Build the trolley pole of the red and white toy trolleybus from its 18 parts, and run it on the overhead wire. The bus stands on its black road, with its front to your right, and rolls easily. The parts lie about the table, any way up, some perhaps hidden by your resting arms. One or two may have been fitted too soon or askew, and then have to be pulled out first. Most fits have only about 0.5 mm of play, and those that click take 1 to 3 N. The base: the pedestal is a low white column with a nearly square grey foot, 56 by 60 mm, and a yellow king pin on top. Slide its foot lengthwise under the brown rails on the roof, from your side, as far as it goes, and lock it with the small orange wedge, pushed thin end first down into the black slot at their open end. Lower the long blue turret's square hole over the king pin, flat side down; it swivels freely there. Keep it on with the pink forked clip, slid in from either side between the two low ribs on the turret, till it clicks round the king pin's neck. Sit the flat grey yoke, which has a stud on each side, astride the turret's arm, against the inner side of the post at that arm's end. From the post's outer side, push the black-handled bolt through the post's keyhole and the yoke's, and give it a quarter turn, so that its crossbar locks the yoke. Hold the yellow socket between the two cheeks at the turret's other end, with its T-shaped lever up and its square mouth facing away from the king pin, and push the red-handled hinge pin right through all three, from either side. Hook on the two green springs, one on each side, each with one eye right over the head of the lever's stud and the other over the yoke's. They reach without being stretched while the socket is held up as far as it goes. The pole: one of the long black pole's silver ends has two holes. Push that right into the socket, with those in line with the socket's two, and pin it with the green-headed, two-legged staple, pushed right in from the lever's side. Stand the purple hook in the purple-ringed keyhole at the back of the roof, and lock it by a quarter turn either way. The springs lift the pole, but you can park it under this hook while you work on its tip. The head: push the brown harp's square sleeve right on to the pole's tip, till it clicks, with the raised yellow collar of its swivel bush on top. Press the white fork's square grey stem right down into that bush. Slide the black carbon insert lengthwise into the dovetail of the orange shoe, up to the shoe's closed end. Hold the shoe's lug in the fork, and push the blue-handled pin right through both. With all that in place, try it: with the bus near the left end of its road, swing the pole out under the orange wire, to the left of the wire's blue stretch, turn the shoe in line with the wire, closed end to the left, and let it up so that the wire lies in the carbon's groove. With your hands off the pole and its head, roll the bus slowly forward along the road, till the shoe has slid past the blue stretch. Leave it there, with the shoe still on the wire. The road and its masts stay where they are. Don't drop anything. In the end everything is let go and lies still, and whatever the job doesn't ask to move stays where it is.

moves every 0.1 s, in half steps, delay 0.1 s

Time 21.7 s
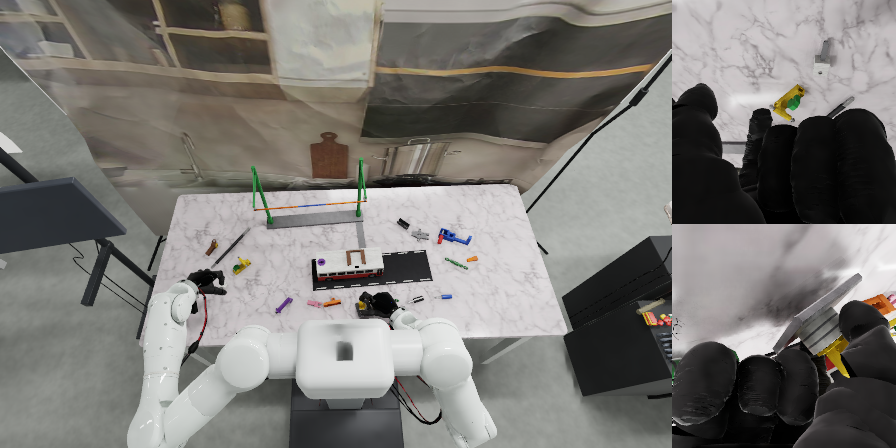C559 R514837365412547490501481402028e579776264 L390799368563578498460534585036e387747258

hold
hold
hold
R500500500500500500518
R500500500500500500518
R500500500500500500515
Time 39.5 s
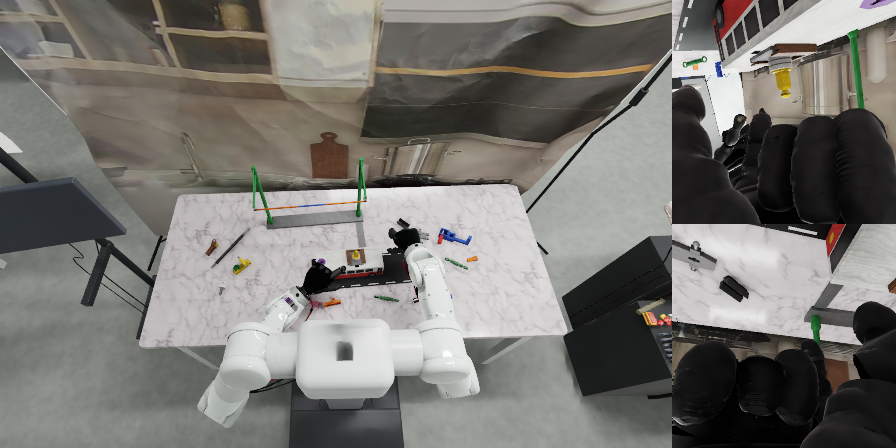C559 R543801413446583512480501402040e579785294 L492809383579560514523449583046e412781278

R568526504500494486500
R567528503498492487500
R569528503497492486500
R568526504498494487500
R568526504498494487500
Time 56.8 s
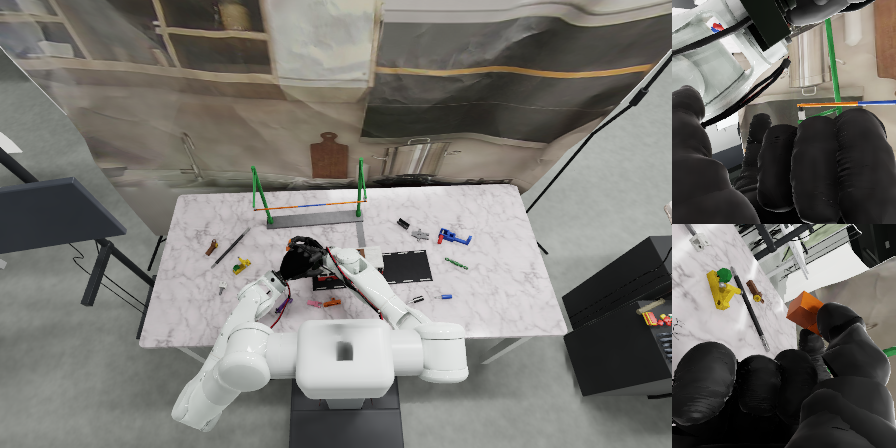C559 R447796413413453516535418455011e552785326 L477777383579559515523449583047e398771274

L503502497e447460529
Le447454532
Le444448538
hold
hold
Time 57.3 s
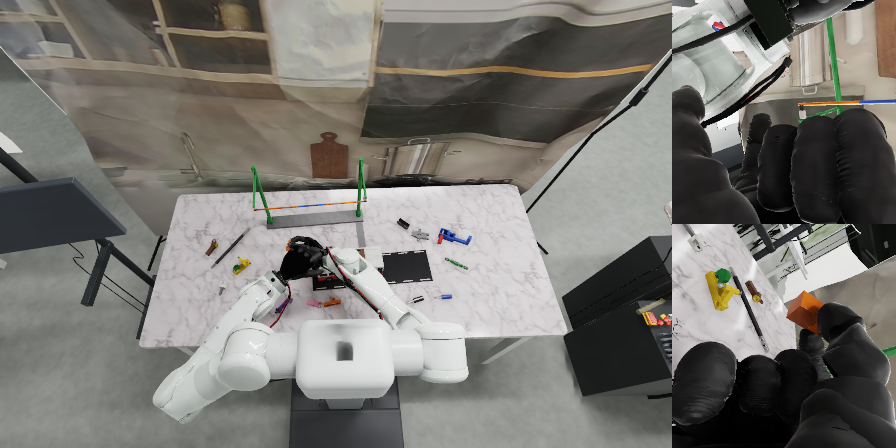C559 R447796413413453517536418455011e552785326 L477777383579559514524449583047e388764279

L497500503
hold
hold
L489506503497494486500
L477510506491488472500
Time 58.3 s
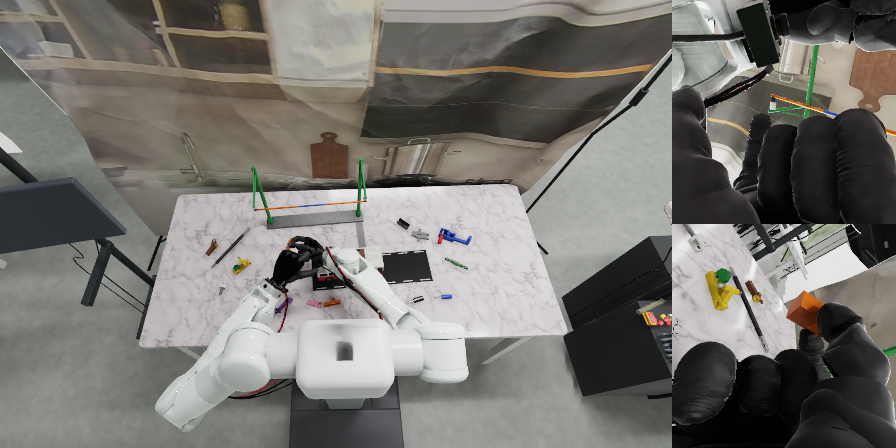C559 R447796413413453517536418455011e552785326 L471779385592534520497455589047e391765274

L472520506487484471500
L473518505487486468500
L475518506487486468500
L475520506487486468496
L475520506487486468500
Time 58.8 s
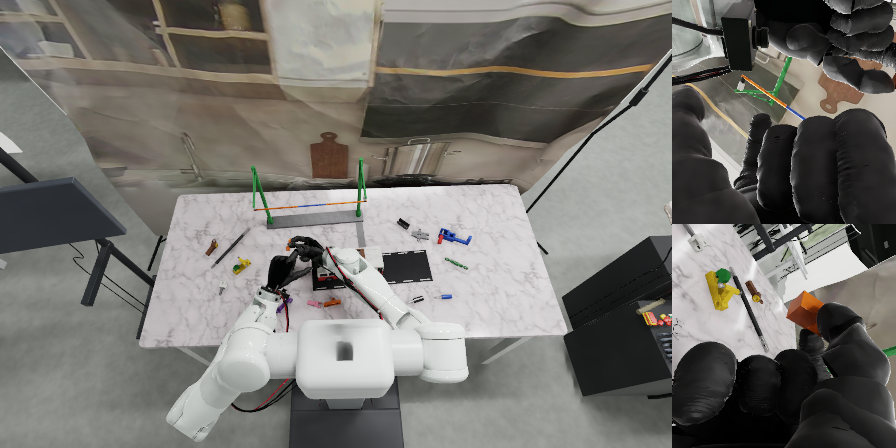C559 R447796413413453517536418455011e552785326 L464781386595508530474469591047e398769269

L473520505485484469500
L475518503485484469500
L476518505487486468500
L476518505488486469500
L475518506488484469500
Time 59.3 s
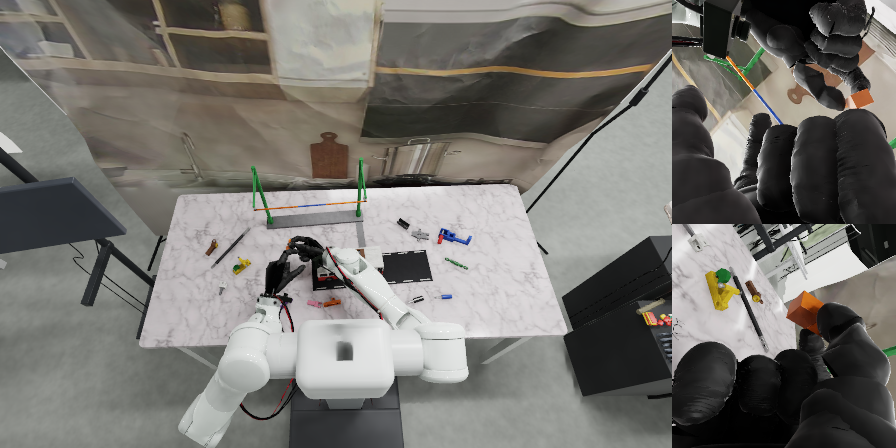C559 R447796413413453517536418455011e552785326 L458784388589485543456490589045e406773265

L476518505487484468500
L476518505487486468500
L476518505487486468500
L476518505487486468495
L476518505485486469495
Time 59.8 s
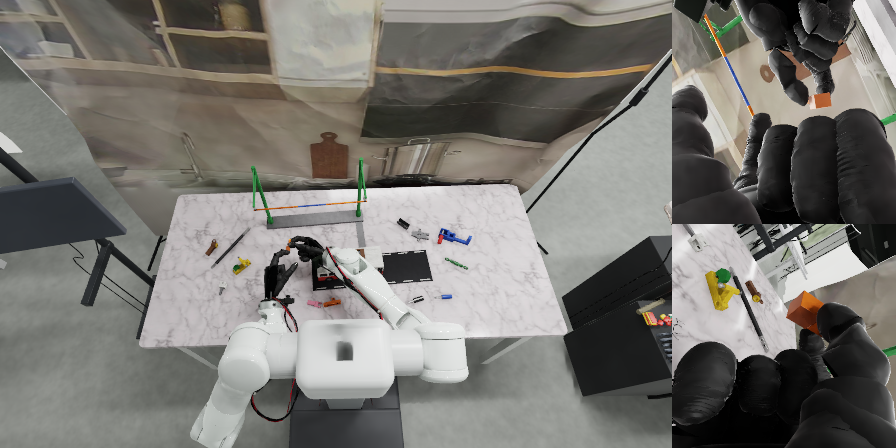C559 R447796413413453517536418455011e552785326 L451787390575465557444514582043e413775261

L477518503485486469500
L477514503488486469500
L477514506488486469500
L476514508488486469500
L475512506487486468500
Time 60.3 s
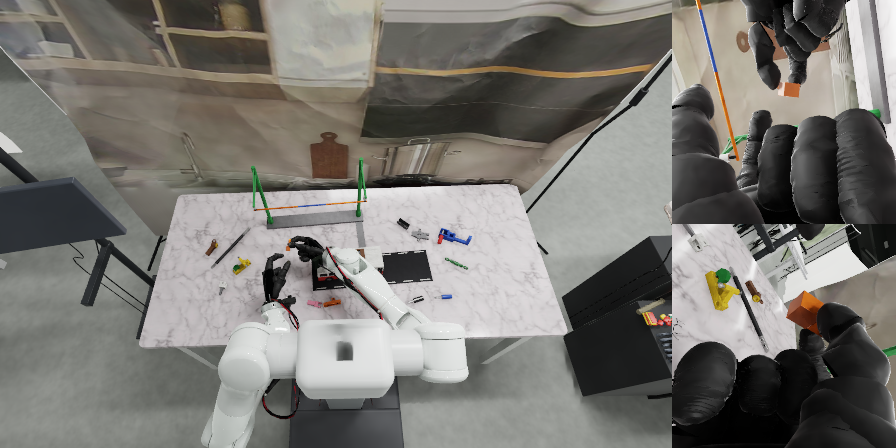C559 R447796413413453517536418455011e552785326 L445791391554453570443540572039e420777259

L475512506487486468500
L476510505488486469500
L477510506488486469500
L476512505488486469495
L475510506489486468495
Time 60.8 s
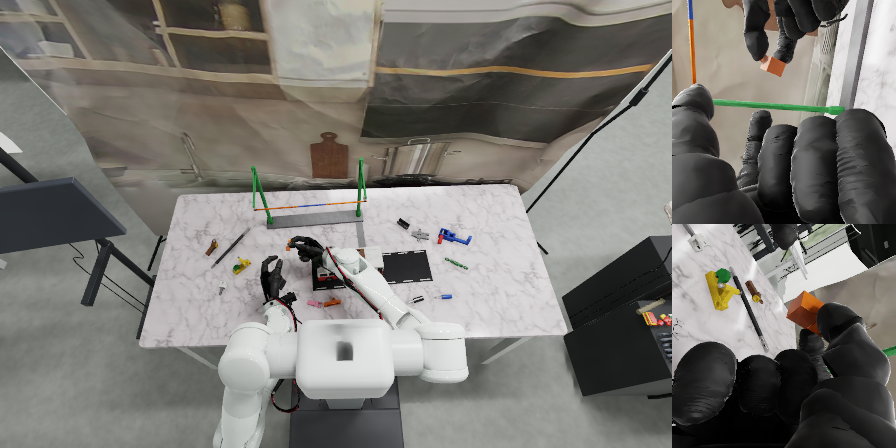C559 R447796413413453517536418455011e552785326 L438794393529448581450564559038e428778257

L475510506488486469500
L475510506488486469500
L486506514491488475500
L499506521493492482500
L510504524497496489500
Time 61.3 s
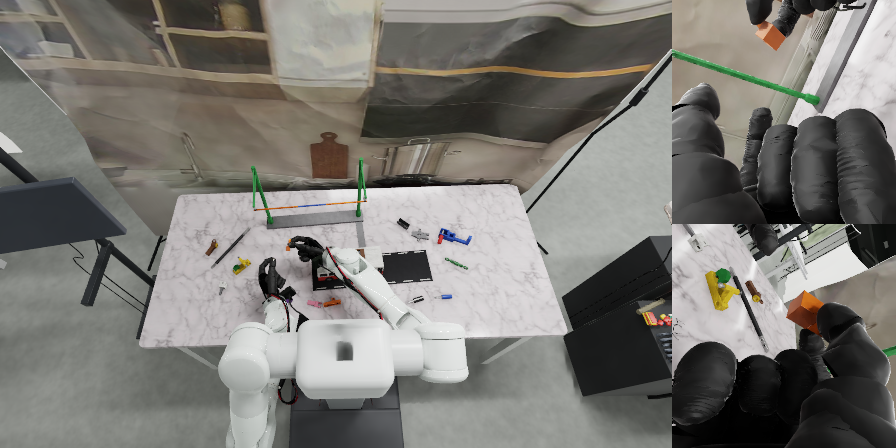C559 R447796413413453517536418455011e552785326 L433797395506452588463580546034e435780258

L515502519
L517506514
L514506511
L514506511
L513506512
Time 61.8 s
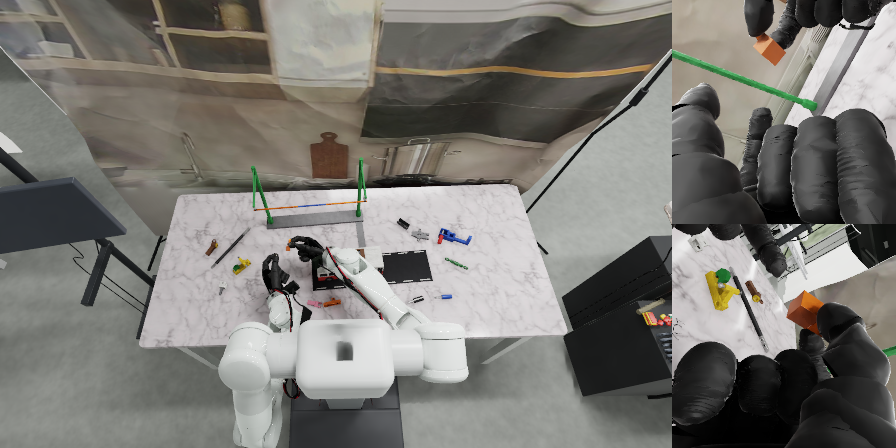C559 R447796413413453517536418455011e552785326 L435796399503452588465582546034e438782262

L513506512
L510506507
L506506503
L504506501
L503504500
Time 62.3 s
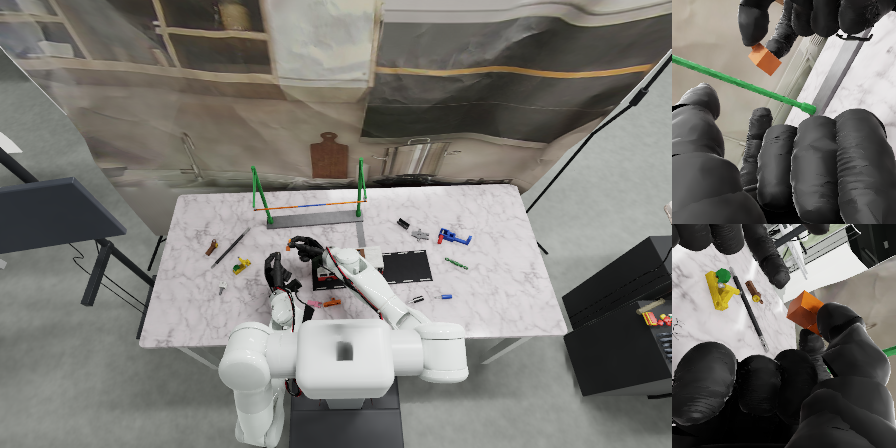C559 R447796413413453517536418455011e552785326 L437797400503452588465582546034e439783264

L503504500
L503504500
L501504501
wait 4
L512502511497500500500
L520504519494500500500
L519500518
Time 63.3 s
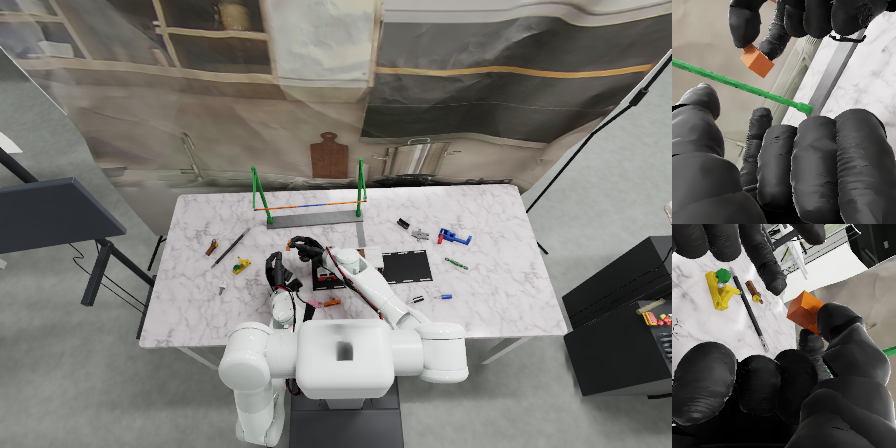C559 R447796413413453517536418455011e552785326 L438798402503454589464583544034e439784265

L514500514
L513502512499500499500
L513502512
L510500510
L510500510
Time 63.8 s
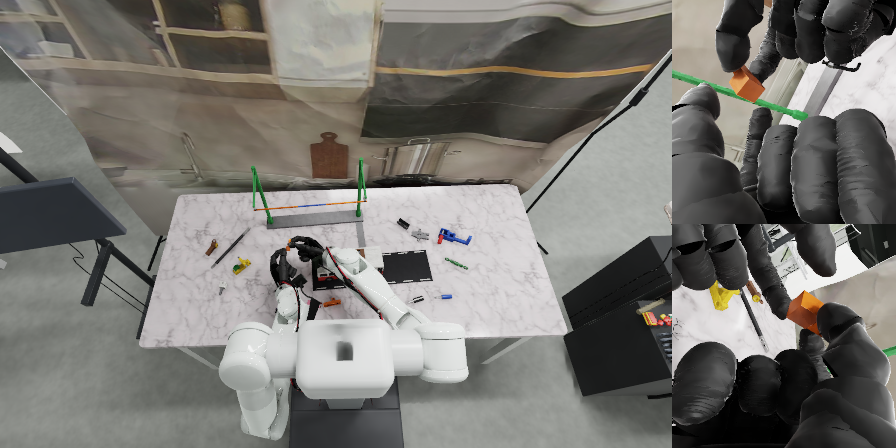C559 R447796413413453517536418455011e552785326 L442798405503455589465583543034e442785269

L510500510
L512500511
L507500507
L503500503499498499467
L501500501499498499467
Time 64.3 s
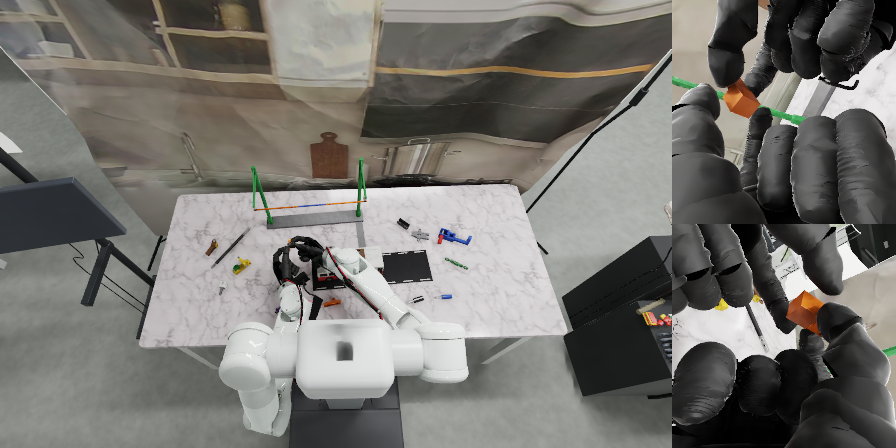C559 R447796413413453517536418455011e552785326 L444798407503456590465583542025e443786271

R499498499 L504502501500500500489
R497496497 L503500500500502500489
R497498497 L503502500500502500489
R497498497
R497498497
R497498497
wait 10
R499498499500500500518
R499498499500500500518
R499498499500500500511
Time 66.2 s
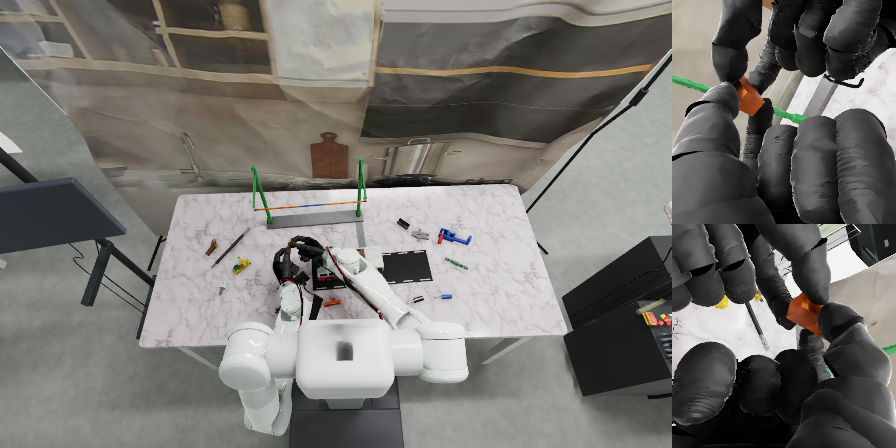C559 R447796413413453517536418455017e552785326 L444798407503456590465584542015e443786271

R506508506 L496498499
R507508504 L496498499
R506506503 L497498500
R504504504
R503502503
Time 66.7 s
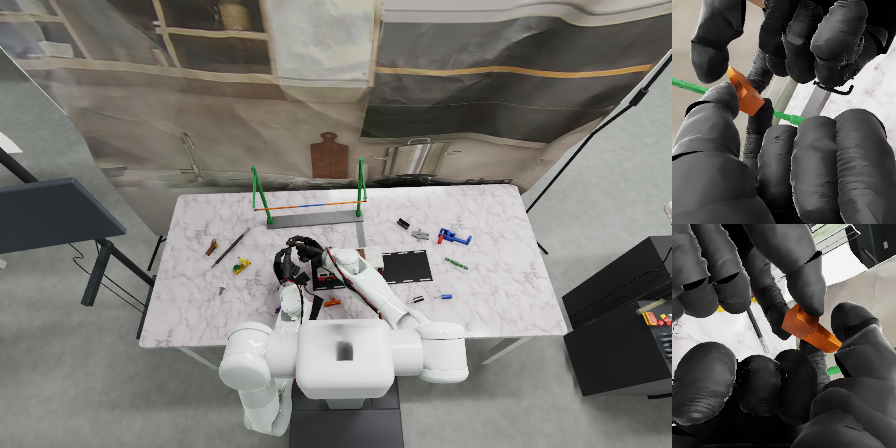C559 R447796413413453517536418455024e552785326 L444799407503456590465584542015e443786271

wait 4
R513492498
R527484495
R531480494
R531476494
R531474494 L496504499
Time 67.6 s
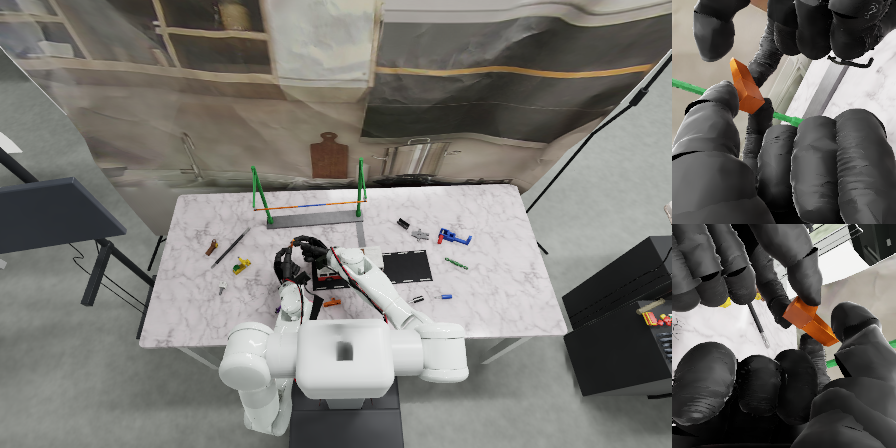C559 R452795412413454517534418455025e556785324 L445798407503455589466583543015e443786271

R530470495 L493506499
R517474500 L491510497
R506478503 L490512496
R499488499 L499512499
R499488499 L500510497
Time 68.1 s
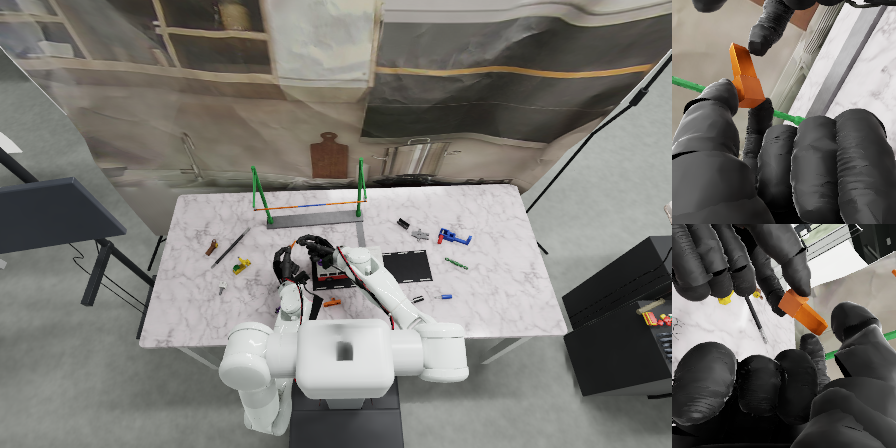C559 R457792411413454517535418455025e560786322 L444798407502455589465583543015e443786271

R499496499 L503504500
L503498500
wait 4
R515502484514498494500 L508498491503506514490
R531502471530498492500 L517500483505512530490
R539506462534498491500 L518506476505512535490
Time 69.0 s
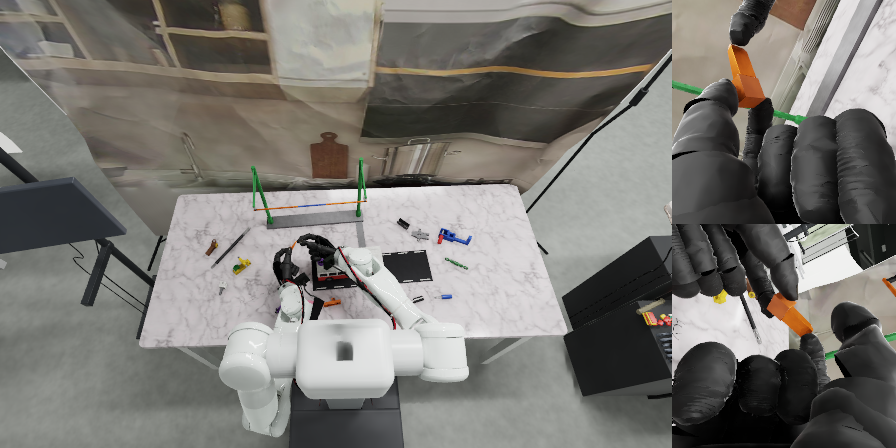C559 R459790410413453513534421448025e563786321 L445798406508455589460580545015e441786270

R539506460534498491500 L518508473505512535490
R539504462534496491500 L518508476505514535490
R539504462534496491500 L515508476505514535490
R539504462535498492500 L515508476505512535490
R537504461535498492500 L516508474505512535490
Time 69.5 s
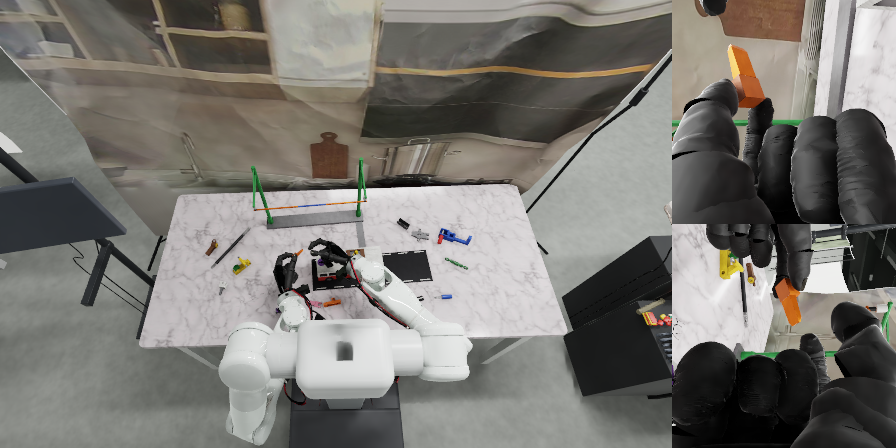C559 R469790401409459497530440426025e576784315 L450798400534456583443561555015e431784266

R539506462534498491505 L516506474506512534490
R540504464532498492505 L515506476506512534490
R540504464532498492500 L515506476505512535490
R539506462534498491500 L515506476505514535490
R539504462534498491500 L516506477508514532490
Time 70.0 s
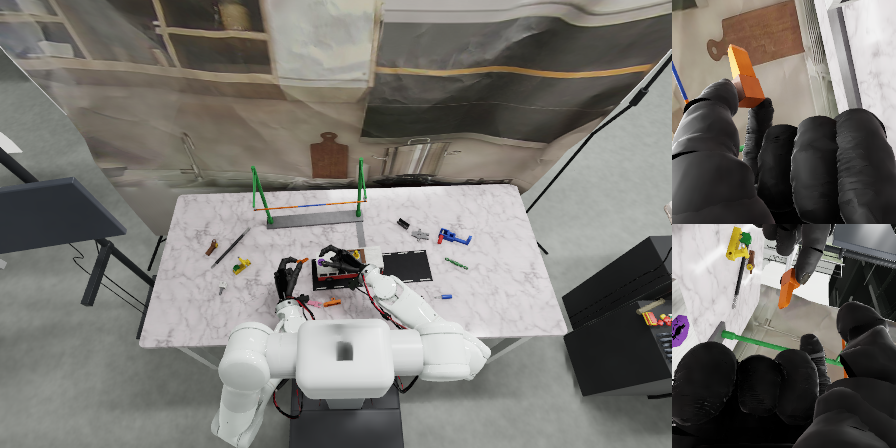C559 R479791392407469483528464411028e587780309 L454799394556466576434537565015e423781264

R540504464534498491500 L517504480509514531490
R540504467534498491500 L519502483512516528490
R540504467532498492500 L521500484515518525490
R542502468534498494500 L525500488519522521490
R543502467535498492500 L527498492522524518490
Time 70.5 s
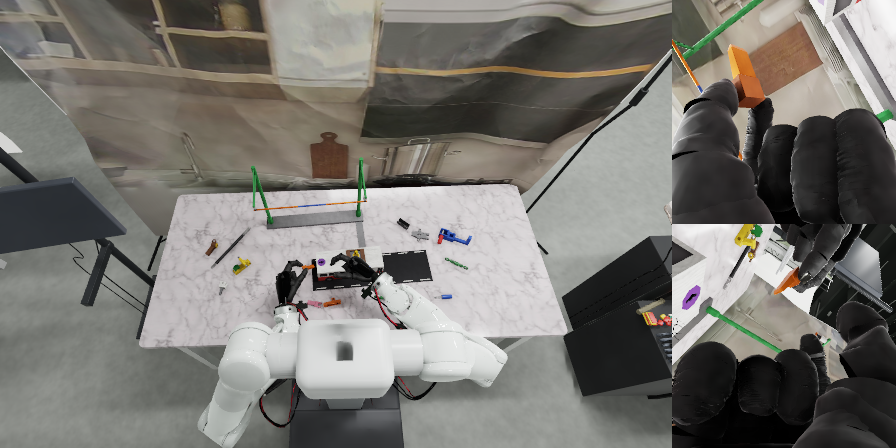C559 R489791382405483473529492405028e596775303 L460799389574475562439513578015e415778266

R542504468534500491505 L528498497523524519490
R542504468532500492505 L530496495524524518490
R542502468534498494500 L528496497524524515490
R543502469534498491500 L528498497524524515490
R542506471532500489500 L530496498523524516490
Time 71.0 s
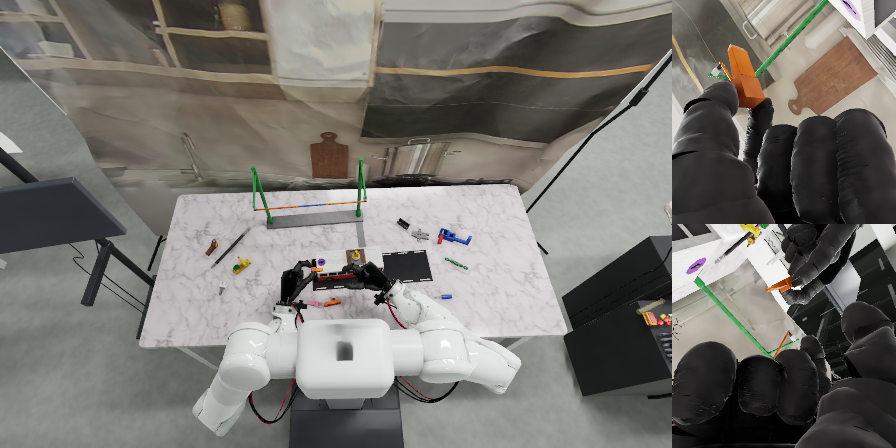C559 R500791373405499468531521407032e602770299 L469797386589477538458486590015e410779274

R538504472530500492500 L525496499522522515490
R525502482518500495500 L514496503514514508490
R521506490514502491505 L513498501513514507490
R521508490515502490505 L518496498516516510490
R521506490514502491500 L516496501513514510490
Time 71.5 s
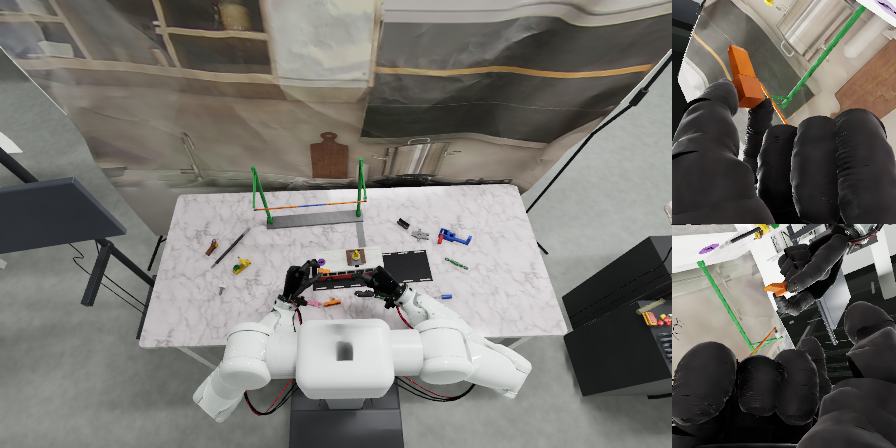C559 R507793368406513469534537414035e606766295 L475797385597482518477469592015e408781282

R514504494510500493500 L509496503509508505490
R510504496505502491500 L507498501509508505490
R510506498507504490500 L510498498510510507490
R511508497508502489500 L511496500511510505490
R511508497507502490500 L511496500511510505490
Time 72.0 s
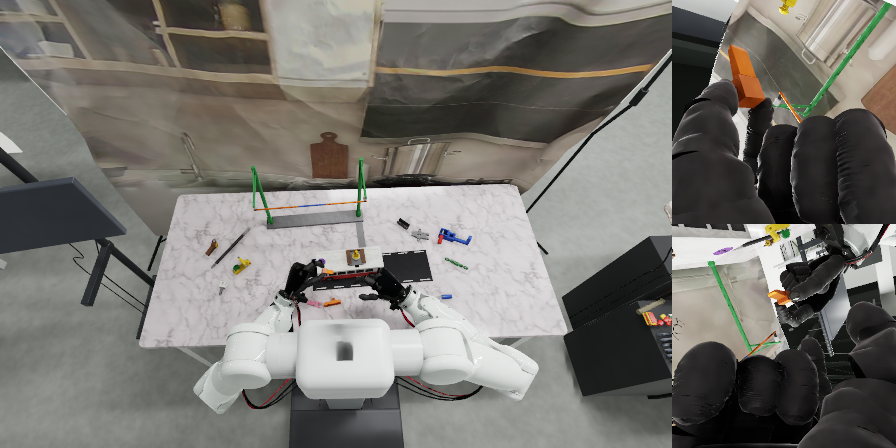C559 R510795366407523471536541416036e609763294 L479796385599487508488460591015e407781287

R510508498505502489500 L510498501509508505490
R506504500503502494500 L504498501506504503490
L500498503
hold
hold
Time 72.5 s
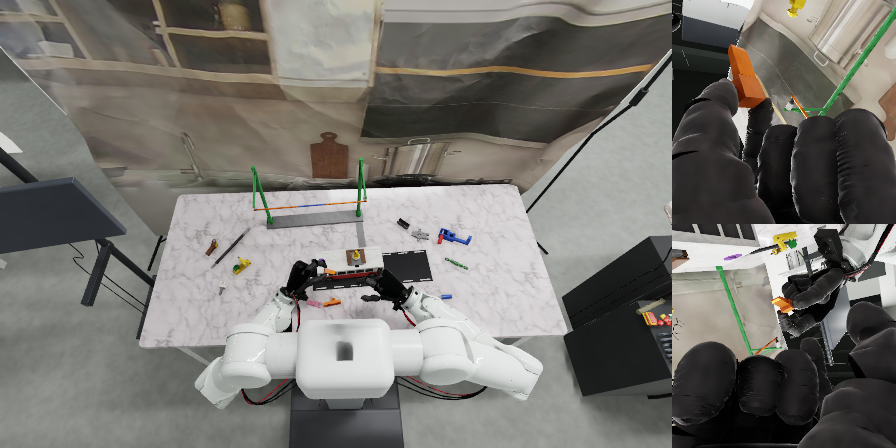C559 R511796365408529473538541417036e611760294 L481796384599490502493455589015e407781290

R509512503504504484508 L513496498510512507490
R514526503506508470508 L525492497521524512490
R517530500508508466508 L528490499524526515490
R516530498506508467506 L530492501524524515490
R510514498502504480500 L530492498524524515490
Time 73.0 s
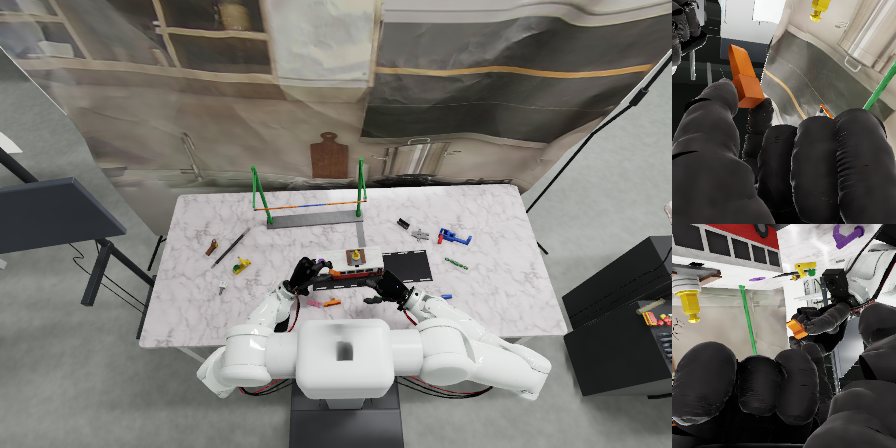C559 R514802366415548480541537416046e614756293 L486795383599499486512443581015e407781298

R501500499 L530490501523524514490
L530490501523524514490e493484568
L533490501524526515490e493480571
L530496501524526518490
L527496504524524518490
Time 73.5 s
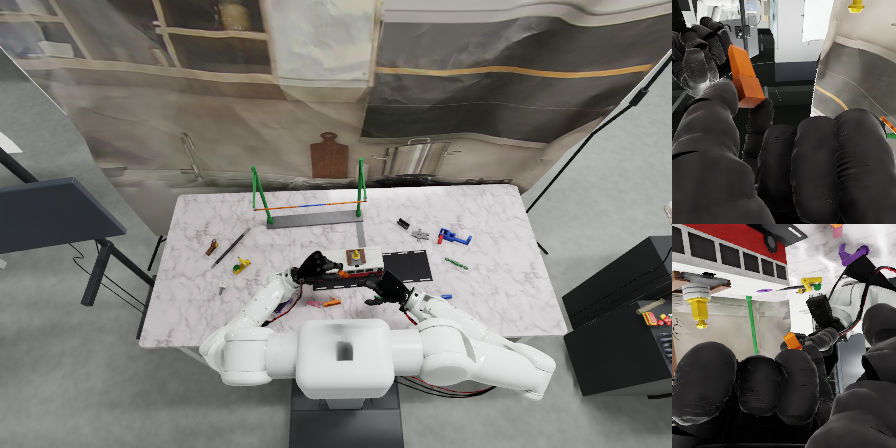C559 R515803366417553480542534416048e615753293 L495794381592518465537431562015e407779313

L524498509522520521490
L523500514522520521490
L520506517522518524490e497466567
L517508522522516526490e496460565
L513514521522516529490
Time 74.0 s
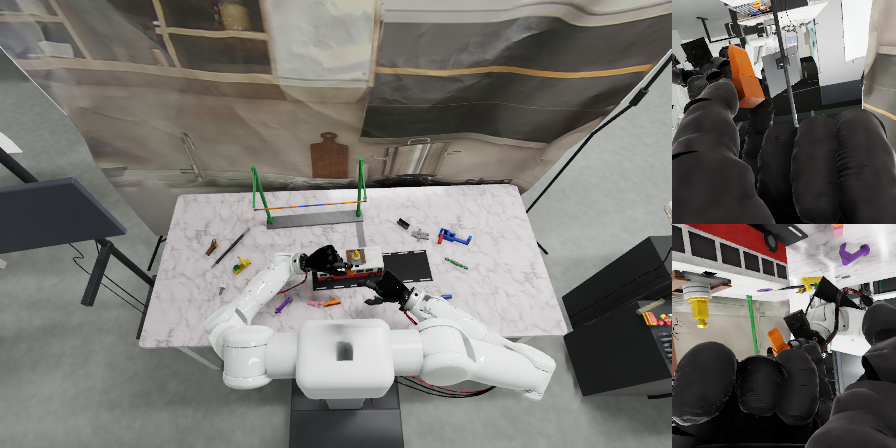C559 R515803366417553480542535416048e615753293 L501796383578543455561431540015e408773327

L513512524520516528490
L515510522520516528490
L515510525522516529490e508458555
L515510525522516529490e510454556
L515512522522516529490
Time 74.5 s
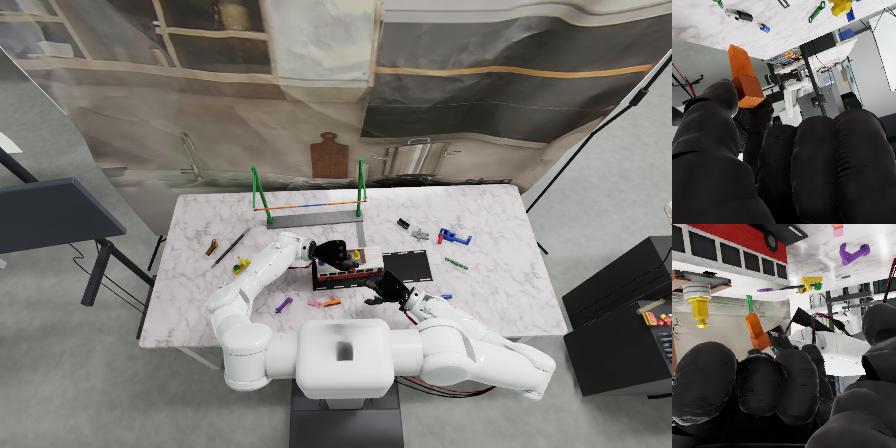C559 R515803366417553480542535416048e615753293 L504800388557570456581445518015e410765340

L515512522520516528490
L515510522520516528490
L516510524520514528490e522452546
L517510522522514526490e525450546
L510518518519514524490
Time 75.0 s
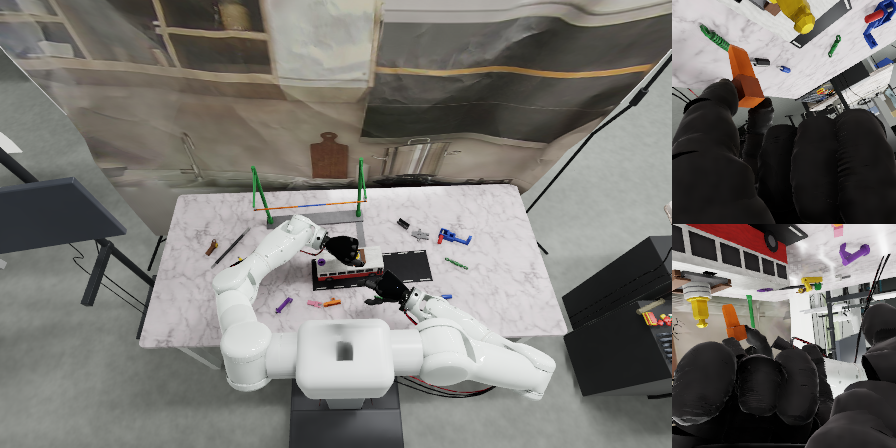C559 R515803366417553480542535416048e615753293 L508804393531588464594466497015e415756351

L509516514513510518490
L504512510509506511490
L503510506504502504490
L500512503
L500514500e504486510
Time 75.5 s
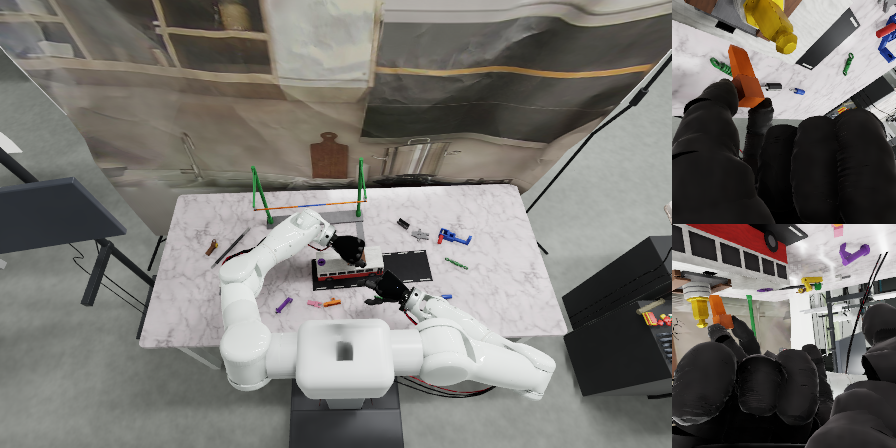C559 R515803366417553480542535416048e615753293 L510808395519594471597477489015e420751356

L500516500e506484511
L494518503
L499510501
hold
hold
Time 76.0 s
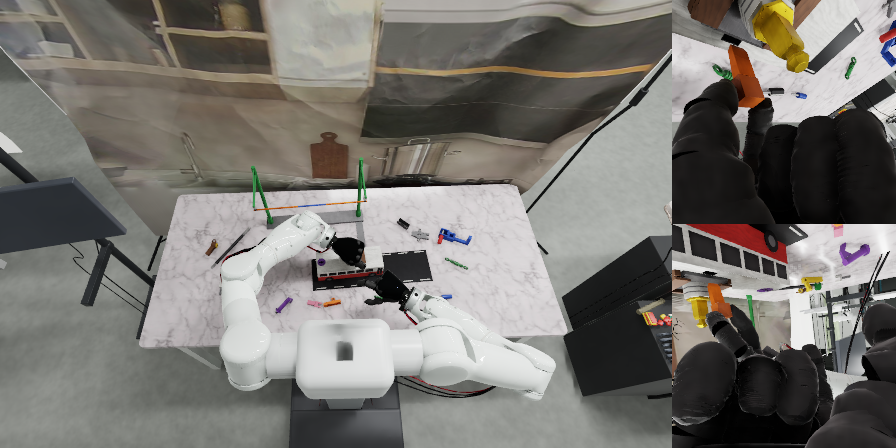C559 R515803366417553480542535416048e615753293 L510811396519594471597478489015e421749357

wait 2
L504504498500498503490
L507508498
L507508496
L503510500500498500490
L499512501
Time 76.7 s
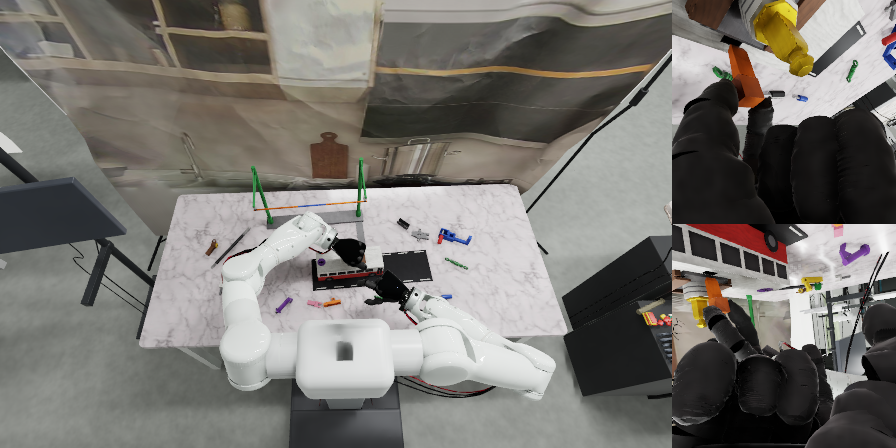C559 R515803366417553480542535416048e615753293 L511813395518594471597479490015e421750357

L500510500e503490506
L501510501e506488508
L497514503
L494512503
L493512502
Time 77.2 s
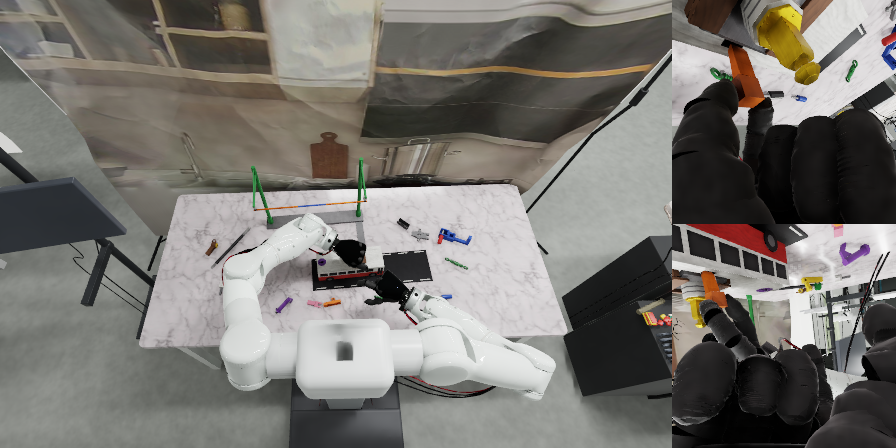C559 R515803366417553480542535416048e615753293 L512814395519594471597477490015e422749357

L492512503
L492512503
L492512503
L492512503
L492512503
L492512503
L492512503
L492512503
L492512503
L492512503
L492512503
L493504502
L494496503
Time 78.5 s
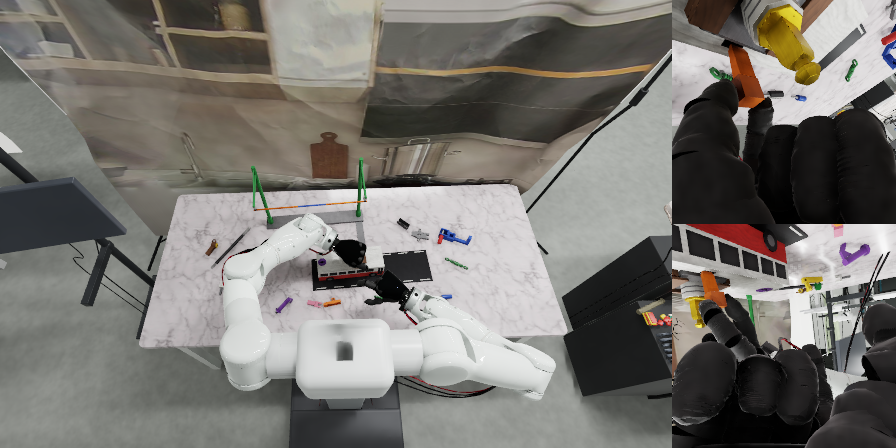C559 R515803366417553480542535416048e615753293 L512814395519594471597477490015e422749357

L494488503
L497482503
L501484501
L500492503
L500496503
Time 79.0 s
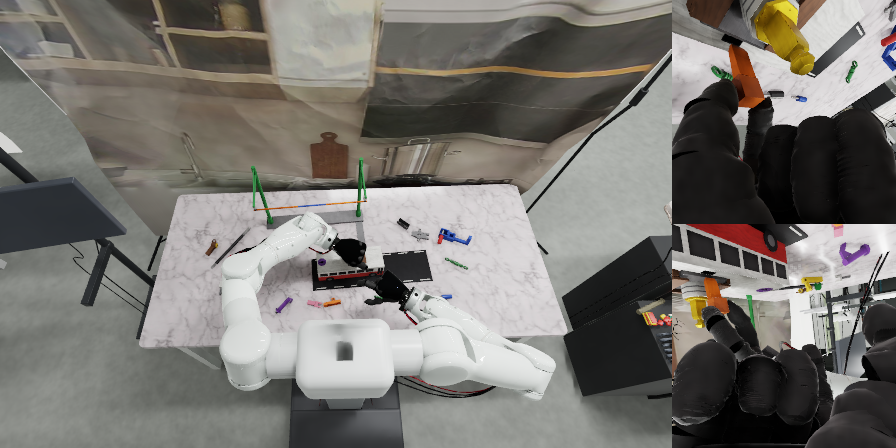C559 R515803366417553480542535416048e615753293 L511812395518594471597479490015e421748357

L500496503
L499496501
L499496501
L500496503
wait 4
L500506500499500501490
L500510500
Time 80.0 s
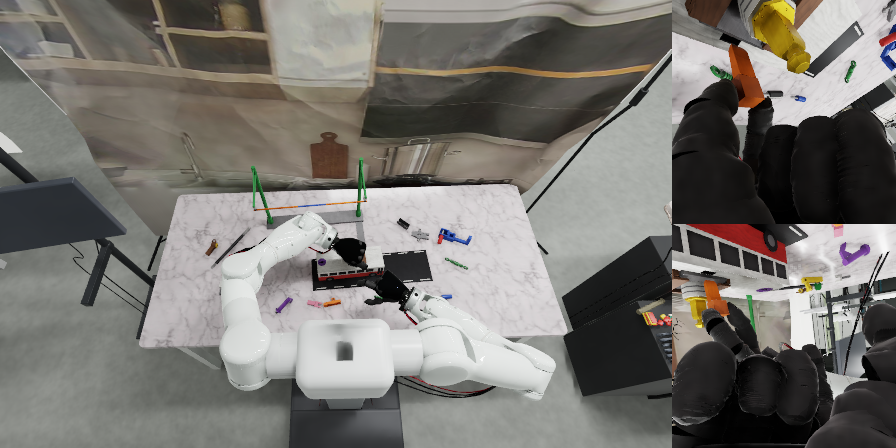C559 R515803366417553481542535416048e615753293 L511812395518594471597479491015e421748357

L501514499
L500516497
L500518497
L499518499
L498512496e504494504
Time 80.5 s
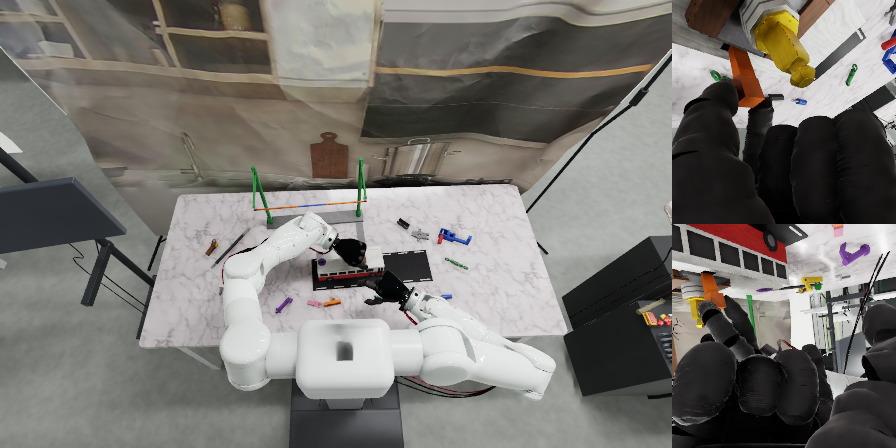C559 R515803366417553481542535416048e615753293 L511814396518594471597479491015e423748358

L497510497e500492503
L494512497
L494510497
L494510497
L494510497
L494510497
L494510497
L494510497
L494510497
L494510497
L494510497
L494510497
L494502497
L494494497497500503490
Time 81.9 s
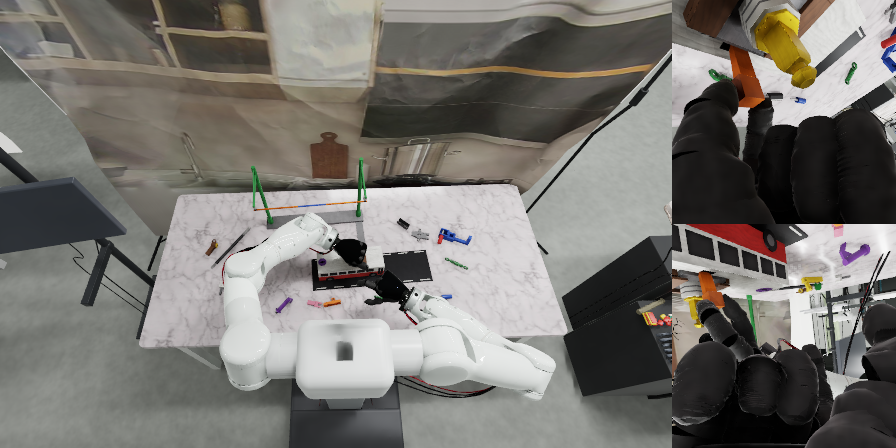C559 R515803366417553481542535416048e615753293 L512814396518594471597478491015e423747358

L496486499
L500480500
L500484500
L501492501
hold
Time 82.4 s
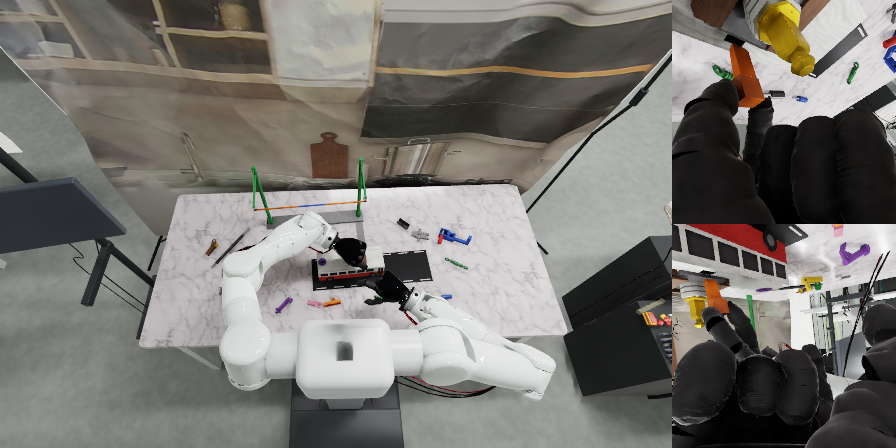C559 R515803366417553481542535416048e615753293 L511812395517594470598480491015e422746358

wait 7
L501500499497500500490
L504502498
hold
hold
hold
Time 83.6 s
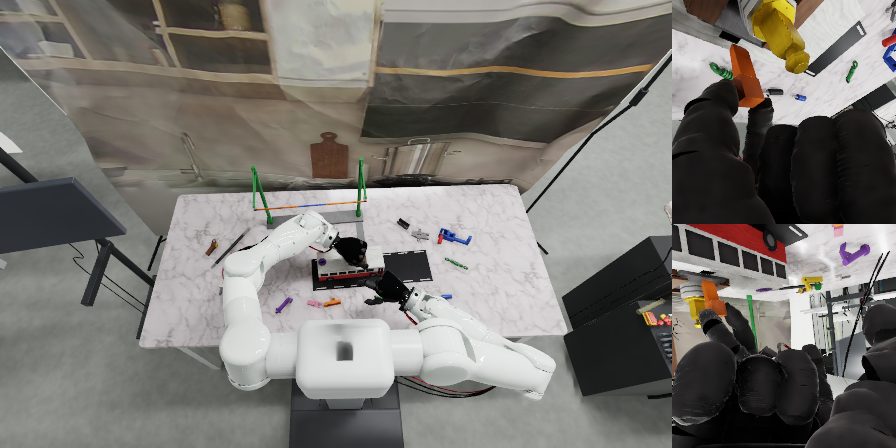C559 R515803366417553481542535416048e615753293 L512811395517594469597479491015e423747359

hold
L499506499
L497510500
L497514500
L499516499
L499516499
L499516499
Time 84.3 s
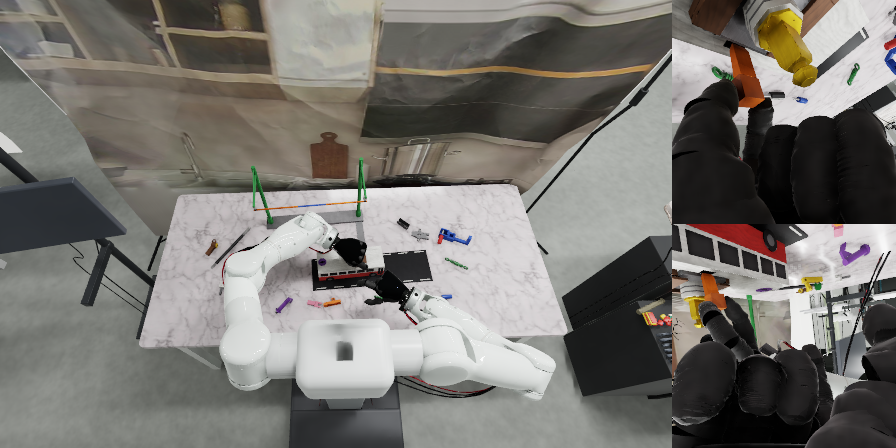C559 R515803366417553481542535416048e615753293 L511814395517593469597479491015e424747359

L500510500e502492504
L500504500e499492504
hold
hold
hold
